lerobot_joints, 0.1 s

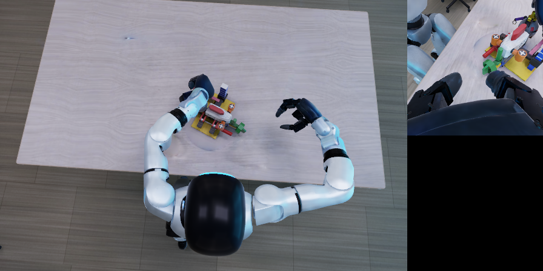R joints -63 -91 79 18 55 -28 16, 280 -229 193, -26 77 -59, 95 32 1, 31, tips -18 70 128, -17 109 126, -51 51 54. L joints -83 25 -82 43 44 4 -25, 399 86 100, 9 65 -75, 62 -63 -47, 84, tips 11 33 126, 10 132 134, 43 43 56. Camera 31 27 996, 23 1 -97, 3 -100 0
{"right_j1.pos": -62.7, "right_j2.pos": -91.3, "right_j3.pos": 79.0, "right_j4.pos": 18.0, "right_j5.pos": 54.7, "right_j6.pos": -27.8, "right_j7.pos": 16.4, "right_grip.pos": 32, "right_thumb_x.pos": -17.7, "right_thumb_y.pos": 69.6, "right_thumb_z.pos": 128.0, "right_index_x.pos": -16.6, "right_index_y.pos": 108.6, "right_index_z.pos": 125.8, "right_middle_x.pos": -51.3, "right_middle_y.pos": 50.9, "right_middle_z.pos": 53.5, "left_j1.pos": -83.2, "left_j2.pos": 25.5, "left_j3.pos": -82.4, "left_j4.pos": 42.9, "left_j5.pos": 44.1, "left_j6.pos": 3.9, "left_j7.pos": -25.4, "left_grip.pos": 90, "left_thumb_x.pos": 11.4, "left_thumb_y.pos": 32.7, "left_thumb_z.pos": 126.5, "left_index_x.pos": 10.2, "left_index_y.pos": 131.9, "left_index_z.pos": 134.3, "left_middle_x.pos": 42.7, "left_middle_y.pos": 42.5, "left_middle_z.pos": 56.5}

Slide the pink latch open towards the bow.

{"right_j1.pos": -62.7, "right_j2.pos": -91.3, "right_j3.pos": 79.0, "right_j4.pos": 18.0, "right_j5.pos": 54.7, "right_j6.pos": -27.8, "right_j7.pos": 16.4, "right_grip.pos": 38, "right_thumb_x.pos": -17.7, "right_thumb_y.pos": 69.8, "right_thumb_z.pos": 128.0, "right_index_x.pos": -16.6, "right_index_y.pos": 108.4, "right_index_z.pos": 125.7, "right_middle_x.pos": -51.3, "right_middle_y.pos": 50.9, "right_middle_z.pos": 53.4, "left_j1.pos": -83.7, "left_j2.pos": 26.0, "left_j3.pos": -82.3, "left_j4.pos": 43.2, "left_j5.pos": 44.2, "left_j6.pos": 3.8, "left_j7.pos": -25.2, "left_grip.pos": 96, "left_thumb_x.pos": 11.2, "left_thumb_y.pos": 33.4, "left_thumb_z.pos": 126.6, "left_index_x.pos": 10.2, "left_index_y.pos": 131.9, "left_index_z.pos": 134.3, "left_middle_x.pos": 42.7, "left_middle_y.pos": 42.5, "left_middle_z.pos": 56.3}
